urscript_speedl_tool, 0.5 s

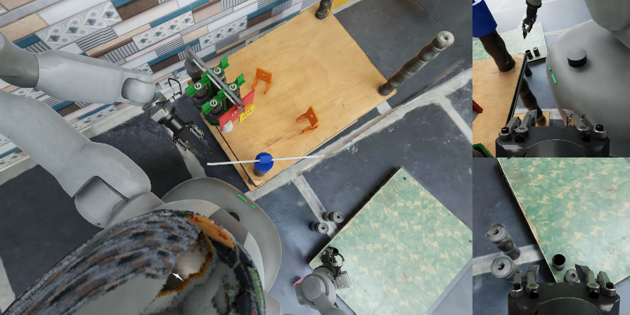R 377 1051 -165, 50 85 17, 30 1 -95, 58. L -110 872 212, 58 66 -47, -76 24 -60, 39. Camera 1257, 0 98 21, 100 0 0

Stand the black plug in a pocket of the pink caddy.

speedl(in_tool([-0.090, 0.066, 0.111, -0.19, -0.52, 0.38]), a=5) # right
rq_move(98) # right
speedl(in_tool([0.000, 0.000, 0.000, 0.00, 0.00, 0.00]), a=5) # left
rq_move(149) # left
